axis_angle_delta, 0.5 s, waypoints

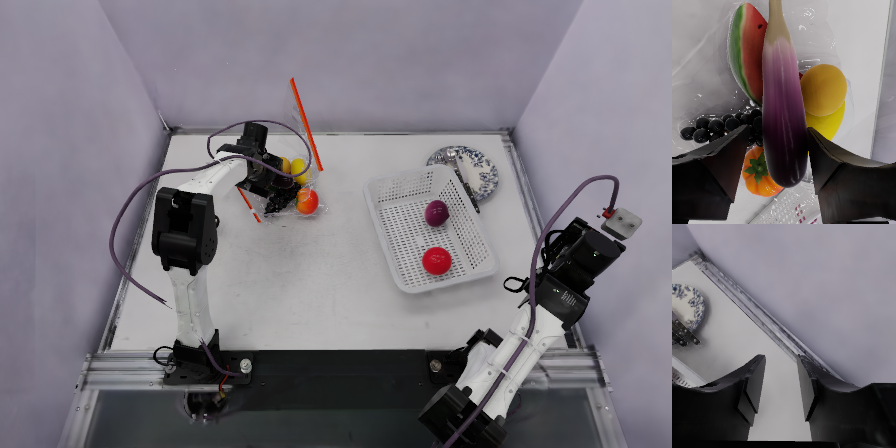R 189 -492 246, 66 -66 -35, -71 -71 0, 34. L 501 190 82, 50 5 -87, 81 -38 45, 64. Camera -170 2 944, 52 1 -86, 0 -100 -1

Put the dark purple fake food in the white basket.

right rotation: -0.80 -0.60 0.07 0.1; gripper: 3.4
left position: 1.3 -0.6 -1.1; rotation: -0.32 -0.61 -0.72 2.6; gripper: 4.9
